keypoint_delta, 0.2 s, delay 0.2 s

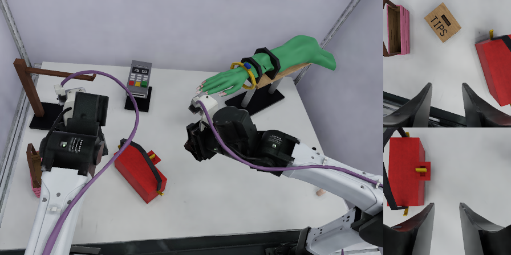R 118 625 409, -56 58 59, 72 -2 70, 33. L -151 619 354, -30 74 61, 90 1 43, 40. Camera 859, 15 80 58, 98 -18 0

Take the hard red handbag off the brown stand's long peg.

R449506483490486504498488508 L455491508548492507530494533
